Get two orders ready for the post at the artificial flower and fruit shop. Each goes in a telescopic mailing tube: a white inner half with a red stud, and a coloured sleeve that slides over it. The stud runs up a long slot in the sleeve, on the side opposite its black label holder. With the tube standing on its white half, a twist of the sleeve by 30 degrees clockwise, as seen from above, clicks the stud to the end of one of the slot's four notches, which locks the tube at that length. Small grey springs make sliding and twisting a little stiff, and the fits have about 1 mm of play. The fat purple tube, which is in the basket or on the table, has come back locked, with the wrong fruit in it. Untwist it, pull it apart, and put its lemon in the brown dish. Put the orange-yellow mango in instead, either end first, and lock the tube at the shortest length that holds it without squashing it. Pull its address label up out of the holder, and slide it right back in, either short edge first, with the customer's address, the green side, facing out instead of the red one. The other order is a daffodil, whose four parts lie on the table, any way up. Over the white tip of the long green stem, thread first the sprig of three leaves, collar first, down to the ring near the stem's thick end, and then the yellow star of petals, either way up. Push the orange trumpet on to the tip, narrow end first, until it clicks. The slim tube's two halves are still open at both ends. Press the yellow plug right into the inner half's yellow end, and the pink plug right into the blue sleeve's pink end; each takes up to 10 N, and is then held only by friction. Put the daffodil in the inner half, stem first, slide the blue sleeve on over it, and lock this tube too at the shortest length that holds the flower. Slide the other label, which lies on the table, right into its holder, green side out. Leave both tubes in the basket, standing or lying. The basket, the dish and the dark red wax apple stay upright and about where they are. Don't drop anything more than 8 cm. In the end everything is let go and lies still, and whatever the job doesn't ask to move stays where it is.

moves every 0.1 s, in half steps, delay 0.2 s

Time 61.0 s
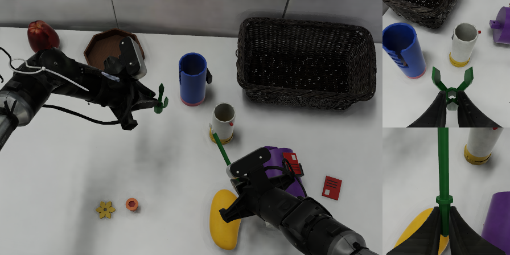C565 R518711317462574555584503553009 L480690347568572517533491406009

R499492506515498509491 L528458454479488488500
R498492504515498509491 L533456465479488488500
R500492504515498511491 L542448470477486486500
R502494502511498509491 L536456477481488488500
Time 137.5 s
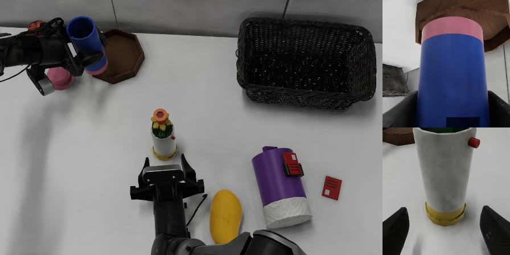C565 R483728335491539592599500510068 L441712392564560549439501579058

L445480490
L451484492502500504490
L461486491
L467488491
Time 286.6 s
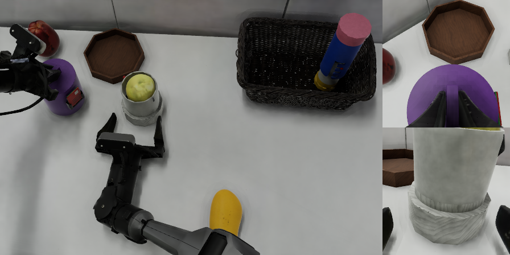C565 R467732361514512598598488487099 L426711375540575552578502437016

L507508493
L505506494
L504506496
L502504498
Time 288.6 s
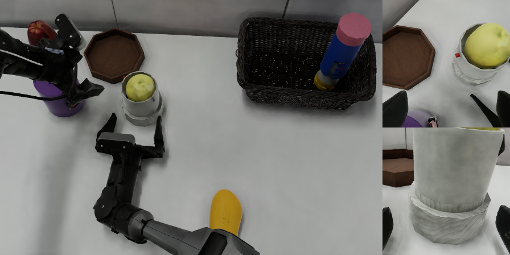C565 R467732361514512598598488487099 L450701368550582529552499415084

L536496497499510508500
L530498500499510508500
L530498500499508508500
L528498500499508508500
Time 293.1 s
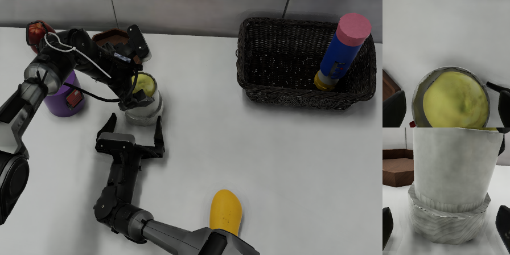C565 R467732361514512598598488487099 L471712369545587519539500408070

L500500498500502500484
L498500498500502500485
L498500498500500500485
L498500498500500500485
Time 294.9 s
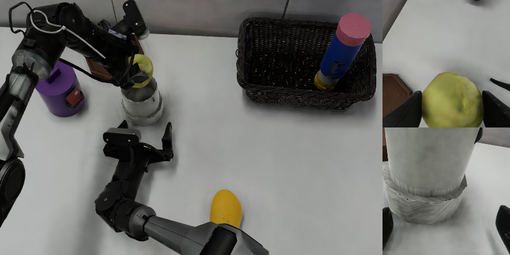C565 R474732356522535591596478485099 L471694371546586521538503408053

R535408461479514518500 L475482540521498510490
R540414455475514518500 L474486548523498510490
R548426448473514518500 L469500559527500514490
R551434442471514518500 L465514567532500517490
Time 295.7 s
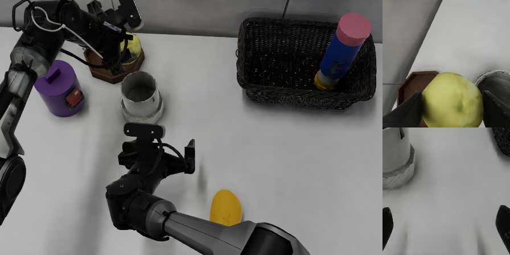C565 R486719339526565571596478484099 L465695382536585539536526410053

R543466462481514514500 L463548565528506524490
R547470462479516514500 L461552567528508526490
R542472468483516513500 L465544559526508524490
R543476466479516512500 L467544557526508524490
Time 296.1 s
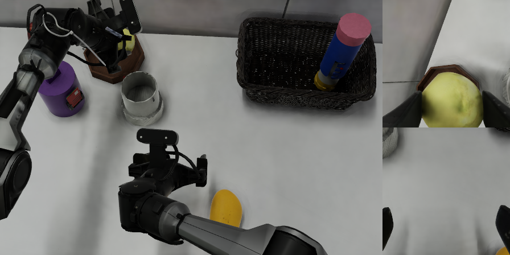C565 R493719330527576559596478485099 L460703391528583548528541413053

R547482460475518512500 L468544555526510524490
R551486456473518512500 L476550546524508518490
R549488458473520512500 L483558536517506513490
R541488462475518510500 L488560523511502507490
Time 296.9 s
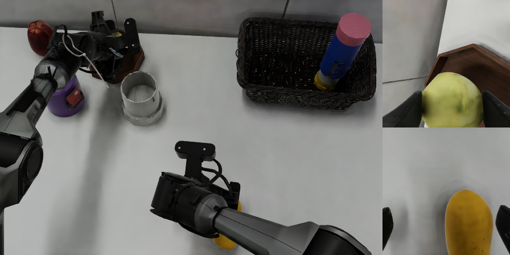C565 R506724314527593525596477483099 L455723400520579558515556418053

R529484484482516503500 L497500510
R527488490486514501500 L499496510
R528490494488514499500 L497494510
R520484500494512499500 L497494508
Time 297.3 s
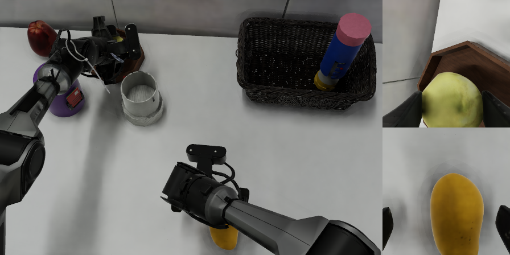C565 R510727310526596512596476483099 L455725400520579558515556419052

R514480505500510498500 L497496508
R508480505502510498500 L499496508504500500524
R508480505504510498500 L498498504502500500524
R509478507504510498500 L500498502500500500516
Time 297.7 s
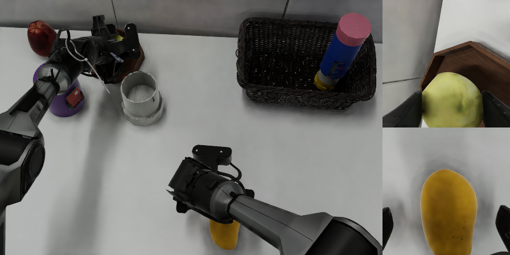C565 R512727309527596508595475483099 L455725401520578559515557419059

R507478507504510500500
R505480508504508500500
R501482510504506502500
R497486508504504502500
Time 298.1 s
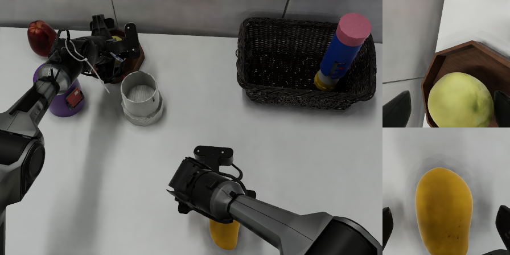C565 R513727308529596507594473481099 L455725401520578560515558420075

R497490506 L498484494
R498494504 L495466486
L494456480
L492454479
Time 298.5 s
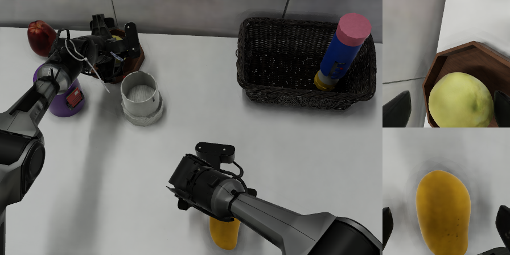C565 R513725309528596507594474479099 L455723401520578560515558420075

L492462479
L492474481
L494480480
L497488484
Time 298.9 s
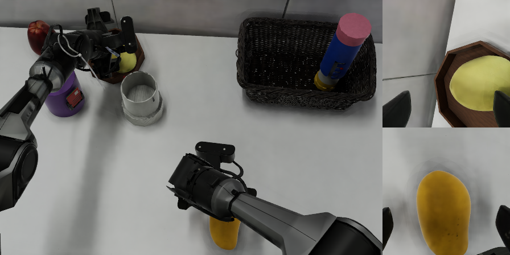C565 R513725309528596508594474479099 L454716399521577561515559420075

L497490486
L497488484
L497486484
L497484484
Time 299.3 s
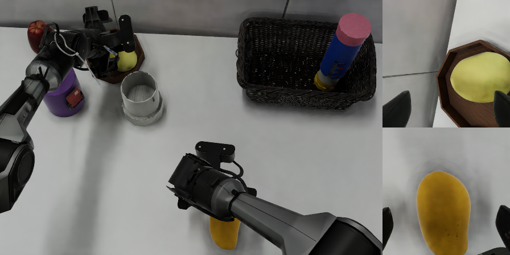C565 R513725310528596508594474479099 L453714398521577560515558420075

L497488486
L497494488
L497498490
L497500490
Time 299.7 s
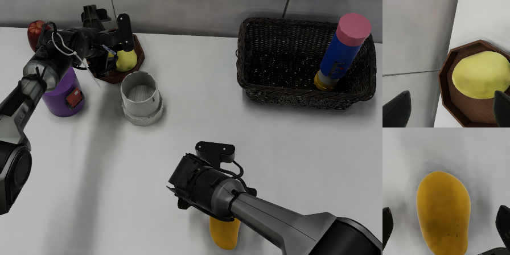C565 R513725310528596508594474479099 L453712397521577561515559420075

L497500490
L499500492
L500498496
hold
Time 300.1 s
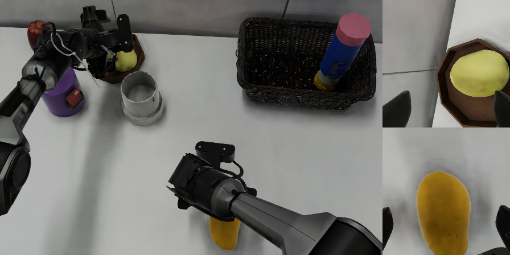C565 R513725310528596508594474479099 L453712396520578560515558420075

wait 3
R504518504500502500500
R509532507498504500500
R509536507
R510542505
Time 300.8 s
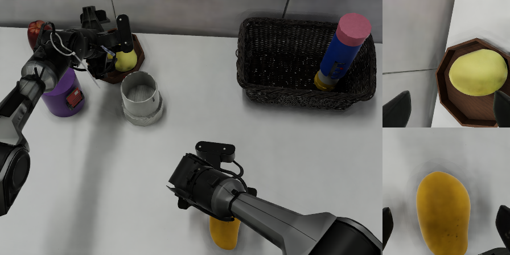C565 R513725310528596508594474479099 L453712396520578559515557420075

R510540501
R510538499
R508536497
R506530498
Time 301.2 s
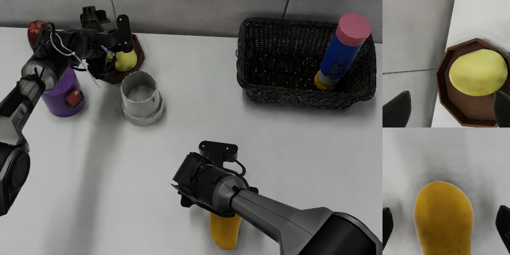C565 R514730311528596507594474478099 L453712396520578559515557420075

R508530497
R508530497
R510532497
R508526495
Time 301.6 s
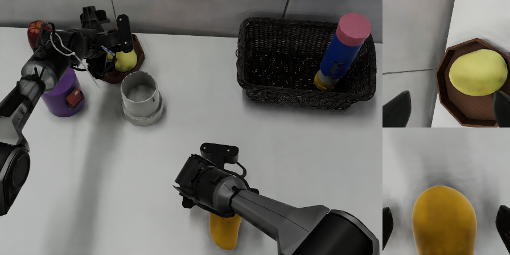C565 R515732312528596507594475478099 L453712396520578559515557420075

R506522496
R504516496
R504516496
R503516494
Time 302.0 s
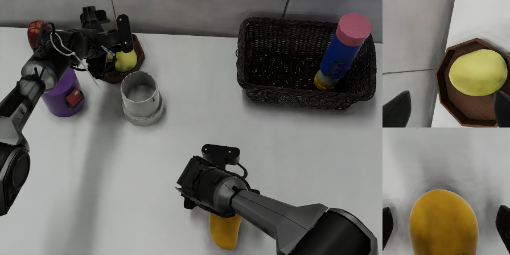C565 R515734312528596507594475478099 L453712396520578559515557420075

R503516494
R504512496
R502506498498502500460
R502502500498500500460
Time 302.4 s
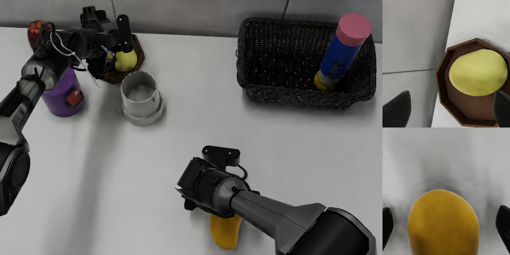C565 R516735311528596507594474478099 L453712396520578559515557420075

R500502500498500500465
R500500498498500500484
R498500498500500500491
R498500498500500500492
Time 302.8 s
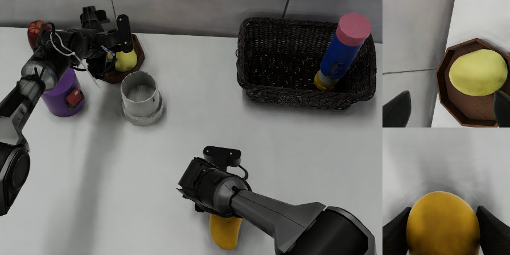C565 R516735311528596506594474477057 L453712396520578559515557420075

R498500498500500500492
R498500500500500500492
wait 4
R500476500500500500490 L488480497498498498500
R500452500 L474458496494496495500
R498442504500498504490 L465434491491498491500
R493440509505496508490 L463420489491500489500
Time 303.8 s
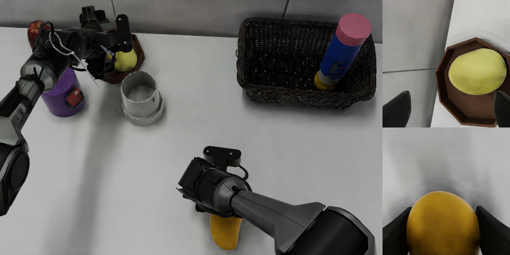C565 R516734311529596506594473477057 L451710395521579558516556418075

R491450509505496510490 L471426486491500489500
R483458517509492513490 L481440486493502491500
R476462526512486519490 L485452485493504491500
R467464537518482525490 L493472491496504494500
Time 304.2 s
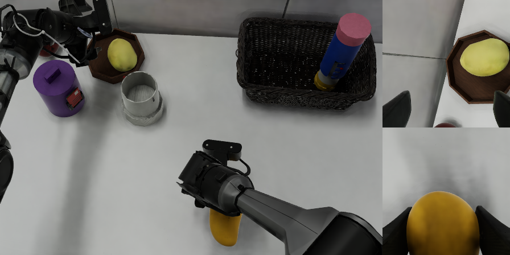C565 R515728312525596508595477479057 L445697394525580555521551416075

R460464545522480528490 L500486496
R458466548522478528490 L500496500
R462468545522478526490
R467468543522480524490
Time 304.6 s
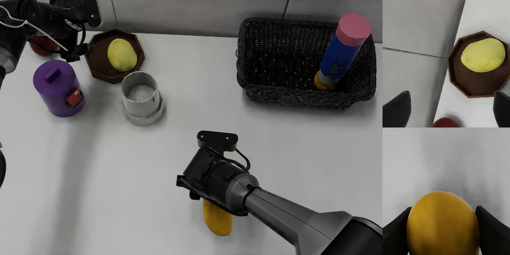C565 R509723318511598519599491488057 L444694393527580553521549415075

R469468539522482522490
R471468537522482520490
R471468535522484518490
R473468534519484516490
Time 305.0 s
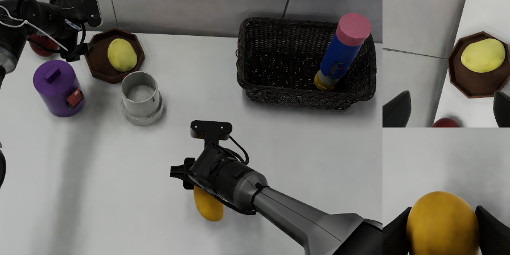C565 R504720324498596529600503497057 L444693393528580553521549415075

R475468532519486514490
R479466532519486512490
R478466530519486514490
R478464530519486512490
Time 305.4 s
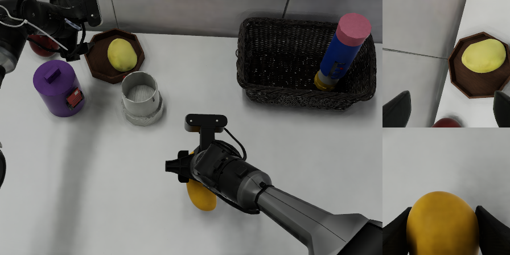C565 R500718328488593536599511504057 L444693393528580553521549415075

R478464530521488512490
R478464528519488512490
R478464530519488512490
R480464530519488512490
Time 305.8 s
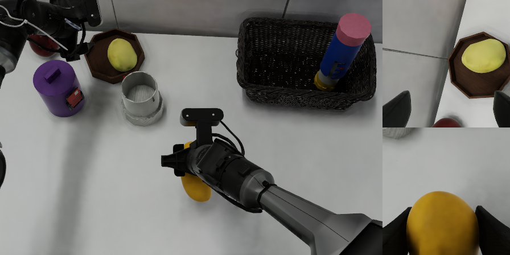C565 R497716332481589542598516511057 L444693393528580553521549415075

R478462528521488512490
R476460528521488512490
R478460528521488512490
R478458530521488512490
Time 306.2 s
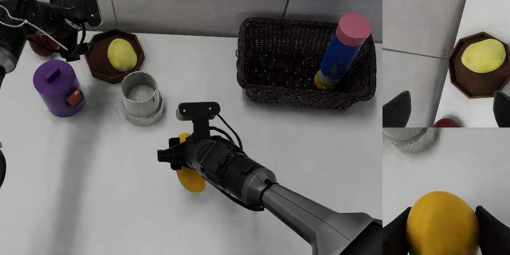C565 R493713336474584547596520518057 L444693393528580553521549415075

R477456532523486512490
R475454534525486512490
R471452537527486514490
R467448539529484516490
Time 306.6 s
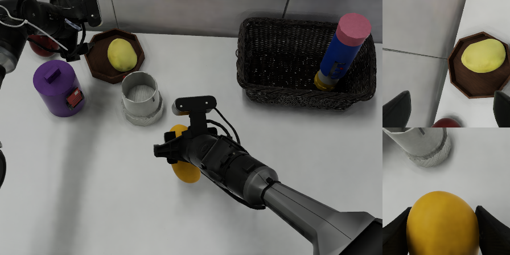C565 R490710340467579552594523525057 L444693393528580553521549415075

R465444543531484515490
R460440547536482517490
R458436552538480519490
R454432554542478521490
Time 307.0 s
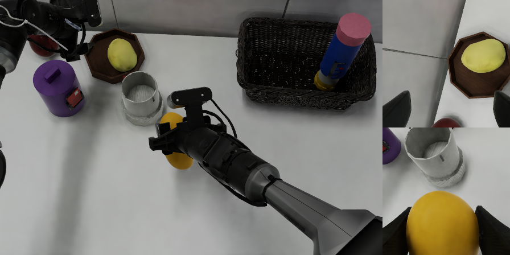C565 R486705345457569559590526535057 L444693393528580553521549415075

R452426556546478520490
R452424554548478520490
R454424552550480520490
R458428550550480520490
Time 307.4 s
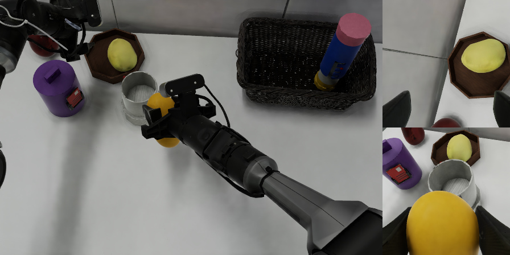C565 R479698354445551566583526549057 L444693393528580553521549415075

R460428547550482520490
R465434543548484520490
R471438539548486518490
R476446530542488517490
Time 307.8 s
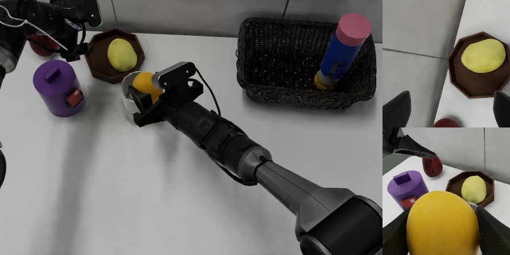C565 R472692362434530569575520563057 L444693393528580553521549415075

R482450526537490515490
R486454521533492513490
R487458517533492513490
R489462515531492511490
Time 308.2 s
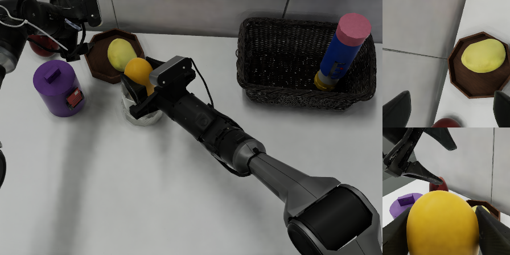C565 R469689366429513569571514569057 L444693393528580553521549415075

R491464513529492512490
R493466511527494510490
R495468510527494510490
R495472508527494510490
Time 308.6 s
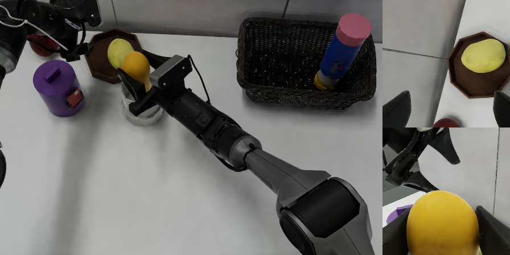C565 R467688369427503568568509573057 L444693393528580553521549415075

R497474508527494512490
R497478506523496510490
R498482504521496508490
R498482504519498506490
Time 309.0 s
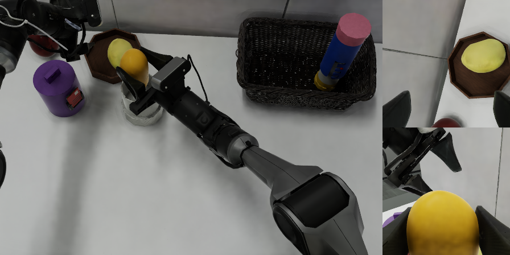C565 R467689371425494566566505575057 L444693393528580553521549415075

R500478502517498507490
R500474502512498505490
R502468500510498505490
R502466500510500505490
